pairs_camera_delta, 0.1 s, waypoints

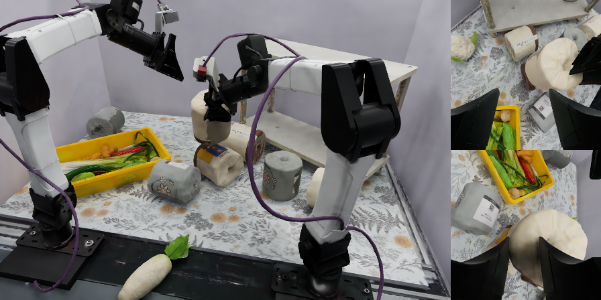R -48 -104 837, -84 21 50, 7 -87 49, 39. L -139 -217 884, 81 26 53, 44 34 -83, 73. Camera 597, 0 -86 -52

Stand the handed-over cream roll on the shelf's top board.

R: position x=+10 y=-31 z=-7 rotation rx=-0.2 ry=-0.4 rz=-0.1 grip=-39 | L: position x=-20 y=-21 z=+16 rotation rx=-3.1 ry=-10.3 rz=-11.9 grip=+1
